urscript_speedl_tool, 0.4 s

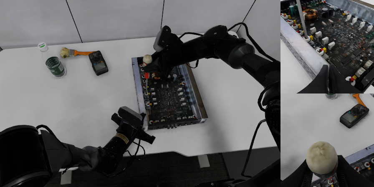R 28 484 376, -77 63 15, 25 7 97, 28. L 7 638 257, 47 45 76, 85 0 -53, 0. Camera 700, 0 87 49, 100 0 0

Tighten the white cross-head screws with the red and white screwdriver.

speedl(in_tool([0.000, -0.005, 0.024, -0.38, -0.09, 0.35]), a=5) # right
rq_move(255) # right
speedl(in_tool([0.000, 0.001, 0.000, 0.00, 0.00, 0.00]), a=5) # left
rq_move(255) # left
